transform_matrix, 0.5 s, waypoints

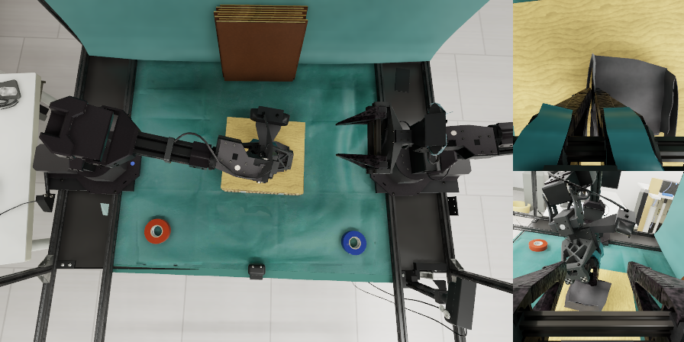R -1 -182 289, -1 100 -1, 99 1 15, 62. L 15 -13 129, 43 -3 -90, -15 -99 -4, 3. Camera -162 16 794, 17 -2 -98, 0 -100 2
right matrix: -0.149 0.989 -0.007 -0.001 0.007 0.008 1.000 -0.182 0.989 0.149 -0.008 0.289; gripper: 0.062
left matrix: 0.891 -0.149 0.429 0.015 -0.150 -0.988 -0.033 -0.013 0.428 -0.035 -0.903 0.129; gripper: 0.003

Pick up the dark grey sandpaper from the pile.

right matrix: -0.149 0.989 -0.007 -0.001 0.005 0.008 1.000 -0.182 0.989 0.149 -0.006 0.289
left matrix: 0.888 0.159 0.431 0.008 0.138 -0.987 0.080 -0.008 0.438 -0.012 -0.899 0.116; gripper: 0.000
